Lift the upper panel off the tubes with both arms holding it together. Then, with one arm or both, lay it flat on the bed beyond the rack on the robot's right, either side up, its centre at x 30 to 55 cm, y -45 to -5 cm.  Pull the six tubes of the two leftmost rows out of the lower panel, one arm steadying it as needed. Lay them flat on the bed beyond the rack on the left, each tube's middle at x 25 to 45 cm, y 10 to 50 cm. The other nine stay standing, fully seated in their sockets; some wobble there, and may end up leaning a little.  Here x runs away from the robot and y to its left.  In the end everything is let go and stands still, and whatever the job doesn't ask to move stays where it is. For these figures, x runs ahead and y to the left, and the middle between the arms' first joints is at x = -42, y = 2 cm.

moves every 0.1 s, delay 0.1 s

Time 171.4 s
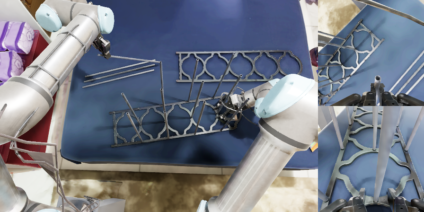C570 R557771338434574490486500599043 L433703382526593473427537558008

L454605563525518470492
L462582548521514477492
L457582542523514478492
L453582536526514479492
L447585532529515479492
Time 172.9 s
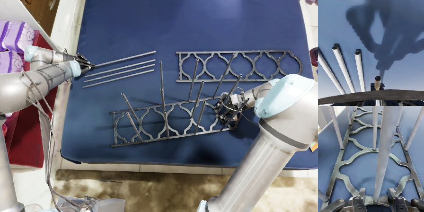C570 R557771338434574490486500599043 L395766407570569517475502597008

L499505498
L500504499
L501504499
L501503499
L501502499
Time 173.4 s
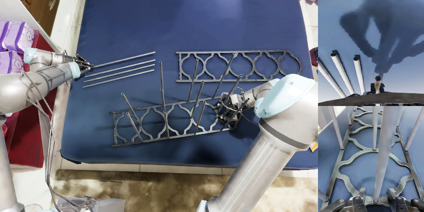C570 R557771338434574490486500599043 L394768406571568518476500597008

hold
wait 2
L500504501499500502492
L500509501499500503492
L500510501499500503514
L501510500499500502511
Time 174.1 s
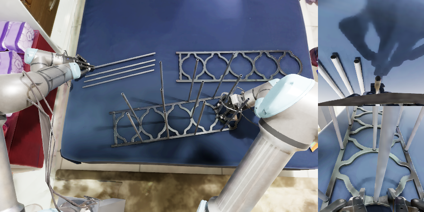C570 R557771338434574490486500599043 L394769406570569517476500597008

L500507500499500502511
L500504500500500501511
L503493497497498504500
L506482494494496508500
L514469485489493513504
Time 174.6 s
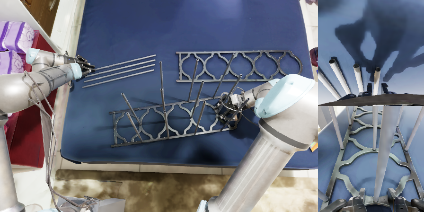C570 R557771338434574490486500599043 L394771406569571517475501597019

L521456479486490517500
L529449470484489520507
L535446463482488522507
L539444458482487523505
L542444454482487523505
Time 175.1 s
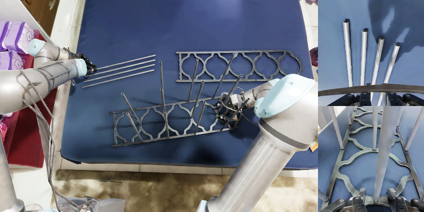C570 R557771338434574490486500599043 L401759399554583511465510593025

L544443452482487524505
L545443450482487524500
L546443448481487524505
L547443447481487524500
L548444446481487523500
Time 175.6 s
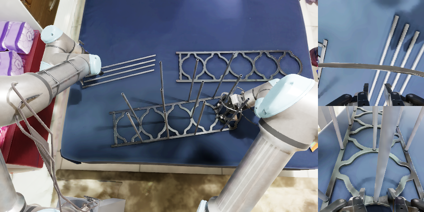C570 R557771338434574490486500599043 L414743385531595499450518585031

L536457458486490518500
L536457458486490518500
L538455456486490518505
L542451452484489520505
L546447448483488522507
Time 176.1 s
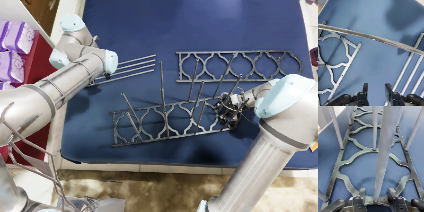C570 R557771338434574490486500599043 L427730371512598484436520575033

L549444446482488523507
L537456458487491518505
L538455457487491518500
L539454456486490518500
L543449452484489520500
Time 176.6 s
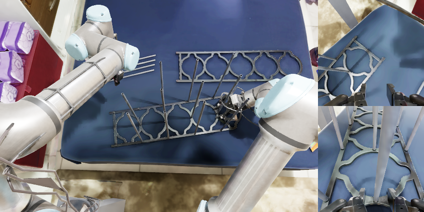C570 R557771338434574490486500599043 L440716357495595468425517564041

L547445448483488521500
L549443445482488523500
L538455457487490517500
L539455456486490518500
L535460459487491517500
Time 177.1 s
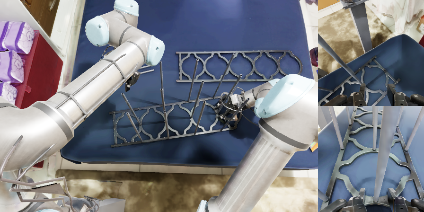C570 R557771338434574490486500599043 L453701342481585451415510552042

L536460460487491517500
L527469469490493513500
L518478479493496509500
L510487488496498505500
L505493494498499502500
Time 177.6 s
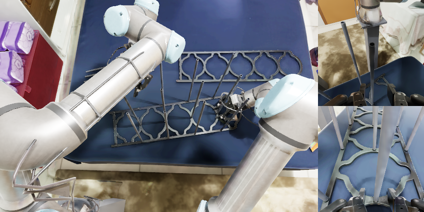C570 R557771338434574490486500599043 L462691332473575440410503544042

L503497497
L501498498
hold
hold
hold
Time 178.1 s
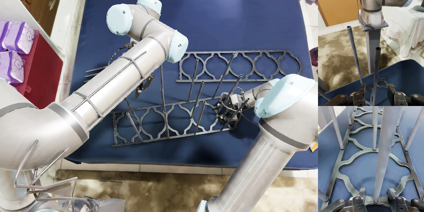C570 R557771338434574490486500599043 L463689331473574439410502543042

hold
L496494493
L492488485
L489485480500500500491
L488483478500500500491
L490486481500500500483
L492489484500500500483
L494492488500500500467
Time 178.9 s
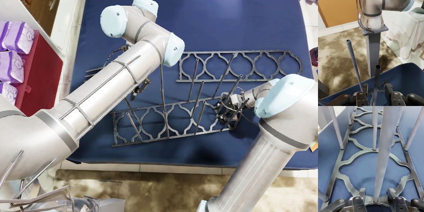C570 R557771338434574490486500599043 L460685326473574439410502543033

L496494491500500500468
L497496494500500500475
L498497497500500500476
L499499498500500500490
L499499499500500500493
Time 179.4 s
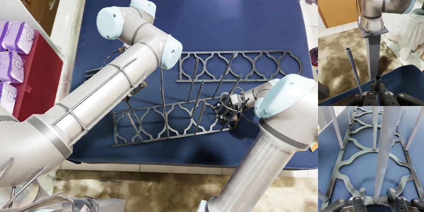C570 R557771338434574490486500599043 L459684324473574439410502543008

L499495499500500500493
L499492500500500500493
L499481500
L499471500
L493465506505500498493
L485461511510500496493
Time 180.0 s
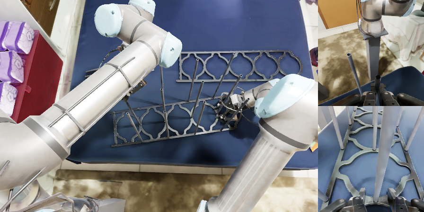C570 R557771338434574490486500599043 L458680323473574439410502543008

L474460518514500495493
L465460524517500494493
L462463526518500493493
L460466527517500494493
L470476520513499495493
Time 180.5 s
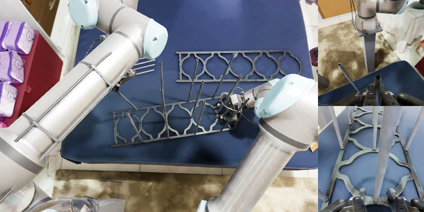C570 R557771338434574490486500599043 L451668328477583450410501544008

L479484514509499497493
L488491509505500498493
L494496505
L497499503
L498500502
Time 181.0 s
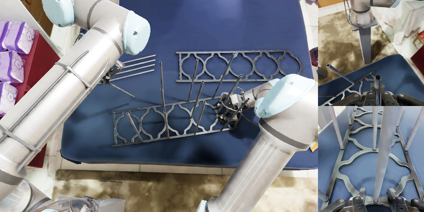C570 R557771338434574490486500599043 L445663332480588457410500543008

hold
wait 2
L501502502
L504508509500500497493
L507518519499501493493
L510531533499502488493
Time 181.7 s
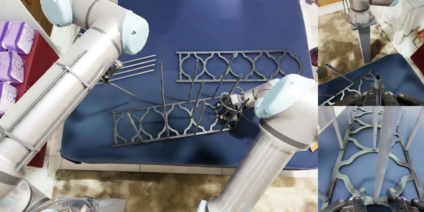C570 R557771338434574490486500599043 L445664333480589458410501544008

L512544548499504482493
L511557562500505477493
L509569575502507472493
L504579587504509468493
L497589596507510465493
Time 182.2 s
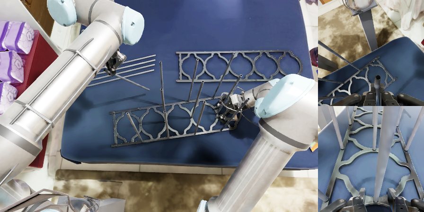C570 R557771338434574490486500599043 L448677348496591458414518547008

L495571576507508472493
L488577580510509471493
L479583583513510470493
L468594591518512467493
L472576573515510474493
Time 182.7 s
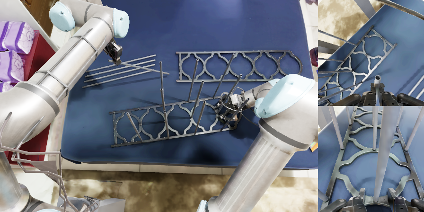C570 R557771338434574490486500599043 L445701373522591465429539558008

L462581574519511473493
L453585572523512473493
L441593573528513472493
L451575556523510478493
L444577552526510479493
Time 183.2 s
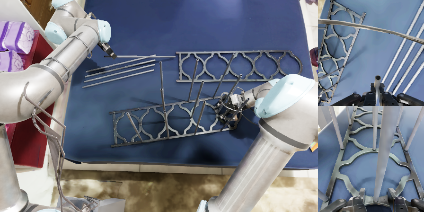C570 R557771338434574490486500599043 L433726396545587480449543574008

L439577545528510480493
L431580541531511481493
L427581535534511482493
L427576527534510485493
L432569519532509487493
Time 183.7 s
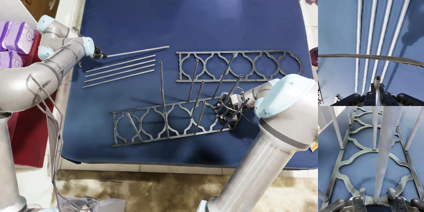C570 R557771338434574490486500599043 L414749410562579500466527590008

L441559512528508490493
L452547506523506493493
L465534503517504495493
L478522501510503497493
L488514500506502498493
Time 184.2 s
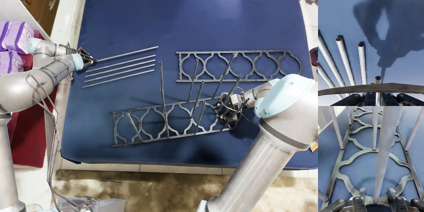C570 R557771338434574490486500599043 L397765414570570515475504597008

L495508500
L498505500
L500503500
L500502500
L501502500
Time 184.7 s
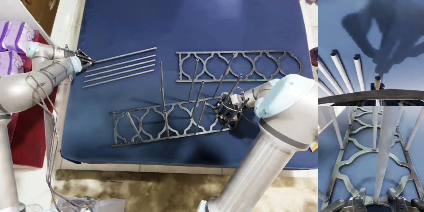C570 R557771338434574490486500599043 L395768414571568517476500597008

hold
hold
L500505499499499502492
L500509499499499503492
L500510500499499503514
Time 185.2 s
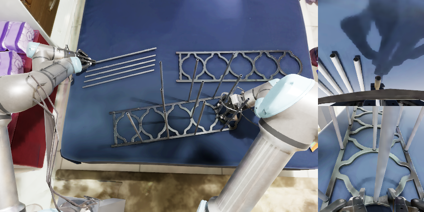C570 R557771338434574490486500599043 L395768414571568517476500597008

L501511499499500502512
L501508499499500502511
L501505499500500501511
L503493496496498504500
L506482491493495507500
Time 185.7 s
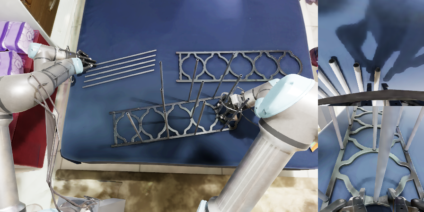C570 R557771338434574490486500599043 L395771414569570517475501597020

L514468479488492512500
L520455469484489515500
L528448457482487518506
L533444449480485519506
L537442442480485520508
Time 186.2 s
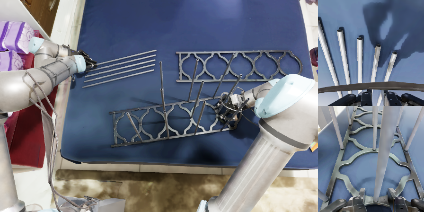C570 R557771338434574490486500599043 L399763407559580513467510594020

L529455454485488516508
L530455450484488516500
L532455448484488516505
L536451442482487518500
L540448437481486519505
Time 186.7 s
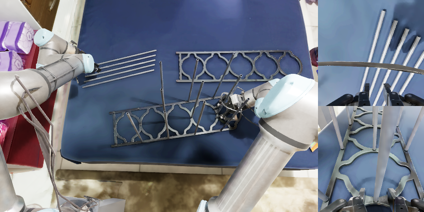C570 R557771338434574490486500599043 L409748392543590504452519585027

L532459450485489515500
L533458448485489515500
L534457446485488516500
L538453441483487517500
L542449436481486518500
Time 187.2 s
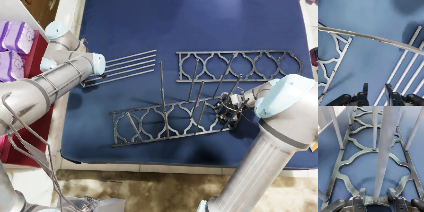C570 R557771338434574490486500599043 L420735376527596492438524574032

L533459449485489514500
L534458448485489515500
L535457446484489516506
L540453441483488517506
L543449436481487519508
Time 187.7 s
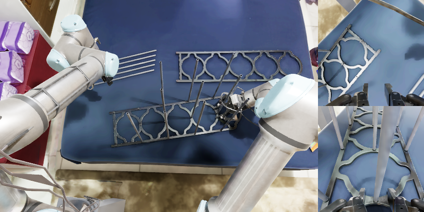C570 R557771338434574490486500599043 L431723360513596477425525561032

L534459451486489515508
L535457450485489515500
L537456448485488516500
L541451443483487517500
L545447439481486519500
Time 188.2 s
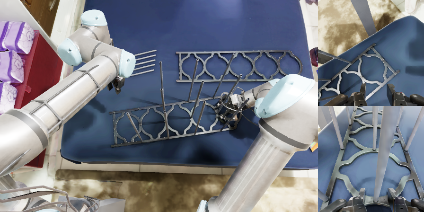C570 R557771338434574490486500599043 L442710343501592461414521547040

L536458452485489515500
L537457451484489515500
L538455450484488516500
L542451446482487517500
L542452447482487517500
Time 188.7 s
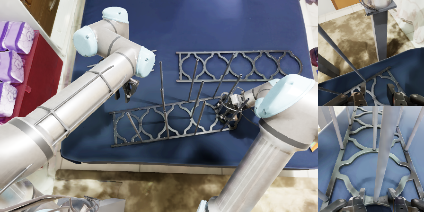C570 R557771338434574490486500599043 L454697328492583445406513532040

L540454450483488517500
L530466463488491513500
L519478475492494509500
L511487486496497505500
L505493493498499502500
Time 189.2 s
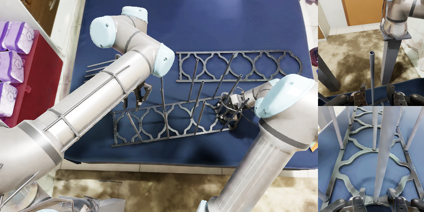C570 R557771338434574490486500599043 L465685315488572432402503520040

L502497496
L501498498
hold
hold
hold
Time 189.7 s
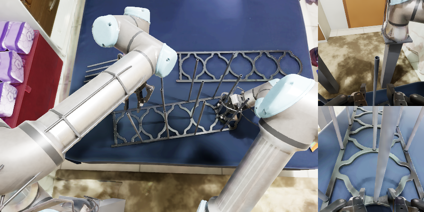C570 R557771338434574490486500599043 L466684314487571431402502520040

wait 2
L498499495
L497498489
L496498484
L496498480499500501492
L496498478499499501492
L496498480499499501484
L497499483499500500485
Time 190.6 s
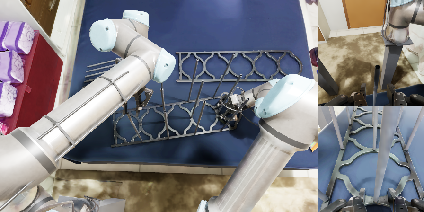C570 R557771338434574490486500599043 L465683309487571431402501520037

L498499488500500500468
L498500491500500500468
L499500494500500500475
L499500496500500500476
L500500498500500500490
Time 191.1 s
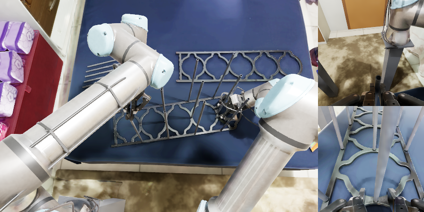C570 R557771338434574490486500599043 L464683306487571431402501520009

L500500498500500500493
L500497499500500500493
L500493499500500500493
L500482500
L499472500
L492464506505499500493
L485461511510499499493
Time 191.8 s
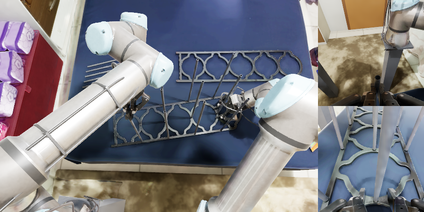C570 R557771338434574490486500599043 L464679305487571431402502520008

L474459518515499498493
L465459524518500498493
L461462526518500497493
L460465527518500497493
L469475520513500498493
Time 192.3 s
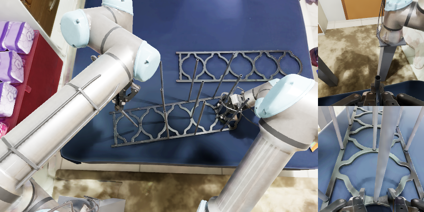C570 R557771338434574490486500599043 L457668310488580441402500520008

L479483514509500499493
L488491508505500499493
L494495505
L497498503
L498499502
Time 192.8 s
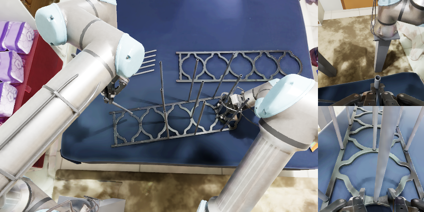C570 R557771338434574490486500599043 L450663314490585449402500520008

hold
hold
hold
L502502502
L504505508500500498493
L508512519500502494493
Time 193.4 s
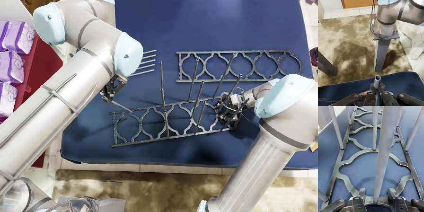C570 R557771338434574490486500599043 L450662315490586450402500520008

L511520532500503489493
L515529547501505484493
L516538561502506480493
L516547575504508476493
L514556588506510472493
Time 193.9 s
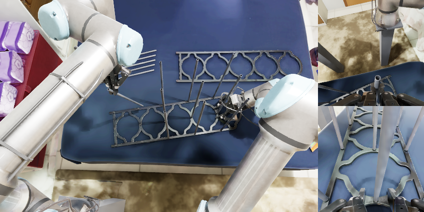C570 R557771338434574490486500599043 L453668325499587451404512524008

L509564599508511469493
L502572609511513467493
L499558585510510474493
L492564590513511474493
L483570594516512473493
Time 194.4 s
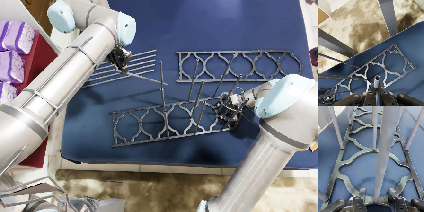C570 R557771338434574490486500599043 L456686354521588457415538536008

L473581604520514470493
L476567583517511476493
L467573586520512476493
L457579586523513476493
L445589590528515475493
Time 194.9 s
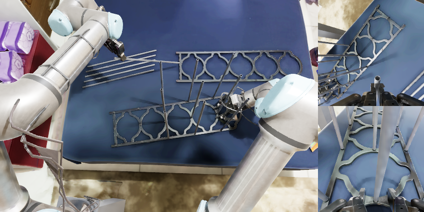C570 R557771338434574490486500599043 L449706381540586470433550554008

L453572570523512480493
L445576568526513481493
L439579563528513482493
L429585562532513483493
L442569547526510487493
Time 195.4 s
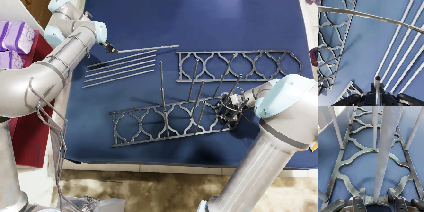C570 R557771338434574490486500599043 L434729405556582486453546575008

L438570541527510488493
L437569534528510489493
L433571530529510490493
L432571525530510491493
L436566519528509493493
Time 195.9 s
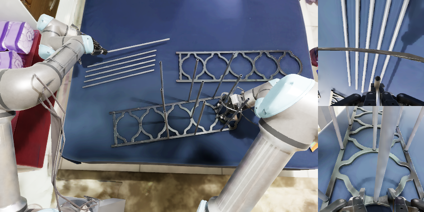C570 R557771338434574490486500599043 L414750418566575503467525591008

L443558513525508495493
L454547507520506497493
L467535503515504498493
L480523501509503499493
L489515500505502499493
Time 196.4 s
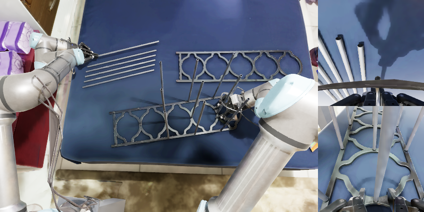C570 R557771338434574490486500599043 L398765422570569516475503597008

L495509499
L498506499
L500505498
L501504498
L501504498
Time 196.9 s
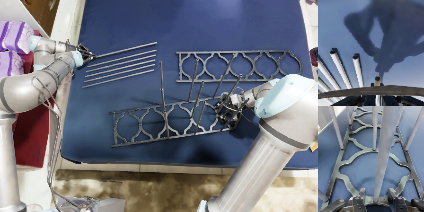C570 R557771338434574490486500599043 L396767423571568518476500597008

L501503499
L501502499
hold
hold
L500504500500500501493
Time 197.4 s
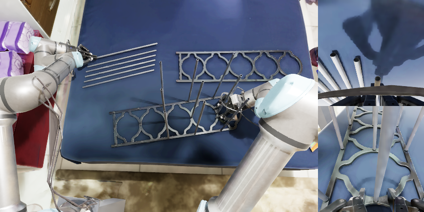C570 R557771338434574490486500599043 L396768422571568517476501597008

L500509500499500503493
L500510500499500503514
L500509501500500503512
L500506501500500502512
L500503501500500501512
R504486500499501500507 L500486499500500500513
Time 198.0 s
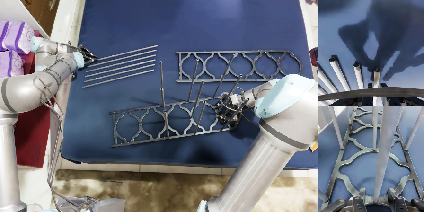C570 R557771338434574490486500599043 L396771422569570517476501597019

R508472501499501500507 L500468498500500500510
R521453503499500500515 L500448493500500500521
R534438505500500500515 L499431490501500500521
R542436506500500500514 L499431487501500500516
R546439506500500500511 L498435485501500500515
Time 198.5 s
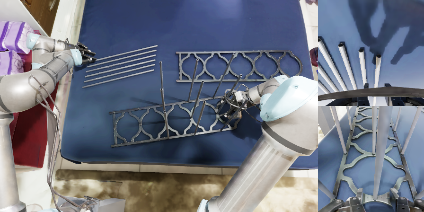C570 R561762339434574490486501599052 L396762421569570516476501597035

R536455504500500500507 L498452488500500500506
R525470503 L498468491500500500505
R514482501 L499481495
R507490501 L499489498
R504495500 L499493499
